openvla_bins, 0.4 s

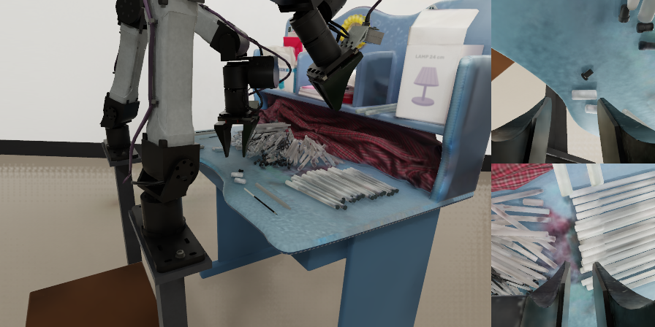R 194 -132 717, 60 68 42, 21 38 -90, 19. L -24 -30 796, 5 95 32, 97 3 -24, 38. Camera 291, 0 -94 -34

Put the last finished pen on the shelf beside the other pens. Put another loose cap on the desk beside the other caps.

110 157 126 130 181 148 53 116 115 163 130 110 125 129
